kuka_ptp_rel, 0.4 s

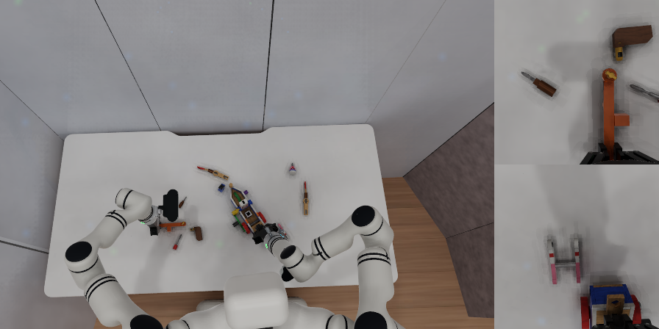R joints 68 97 5 105 20 -62 99, 301 -29 71, 43 25 -87, -52 85 -1, 14. L joints -43 -79 -39 -59 -79 61 -114, 334 326 23, 0 1 -100, -100 -2 0, 11. Camera 68 22 1350, 34 -1 -94, -3 -100 0

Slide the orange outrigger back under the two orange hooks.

R: GRIP(0.0)
L: PTP_REL {A1 -6.51, A2 5.80, A3 -1.69, A4 -16.99, A5 0.12, A6 9.32, A7 -22.49}
L: GRIP(0.0)
